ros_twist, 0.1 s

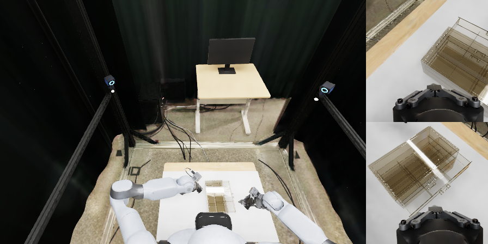R 371 -274 131, 30 37 -88, 78 -63 1, 0. L 471 -24 131, 31 -36 -88, -76 -65 0, 0. Camera -63 58 1365, 69 3 -72, 2 -100 -3

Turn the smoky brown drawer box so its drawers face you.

right_twist: {linear: {x: 0.001, y: 0.004, z: -0.010}, angular: {x: -0.01, y: 0.07, z: 0.03}}
right_gripper: {position: 0.000}
left_twist: {linear: {x: 0.011, y: -0.018, z: -0.008}, angular: {x: 0.06, y: 0.02, z: -0.06}}
left_gripper: {position: 0.000}
